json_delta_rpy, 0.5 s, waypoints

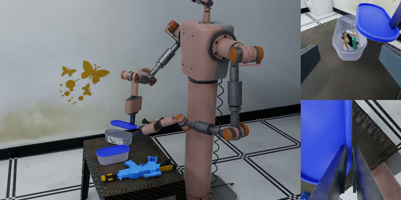R 402 -144 97, 10 6 -99, -76 -64 -12, 6. L 410 -13 99, 64 -63 -45, -71 -71 -1, 78. Camera 934 1684 941, -32 -88 -34, -94 34 0

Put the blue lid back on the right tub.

{"right": {"position": {"x": 34.4, "y": 25.8, "z": -2.2}, "rotation": {"roll": 1.2, "pitch": -2.2, "yaw": 4.1}, "grip": 0.00}, "left": {"position": {"x": 0.2, "y": 0.0, "z": 0.3}}}
